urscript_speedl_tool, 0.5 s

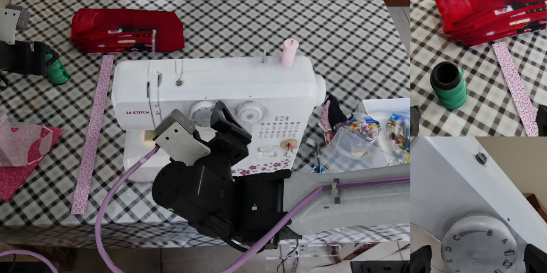R 5 468 310, -7 16 98, 65 -74 17, 67. L -378 554 549, 27 65 71, 96 -9 -28, 84. Camera 712, 0 86 51, 100 -1 0

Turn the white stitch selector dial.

speedl(in_tool([0.001, 0.000, -0.001, -0.01, -0.01, 0.00]), a=5) # right
rq_move(60) # right
speedl(in_tool([-0.002, -0.005, 0.033, 0.01, -0.01, -0.01]), a=5) # left
rq_move(14) # left
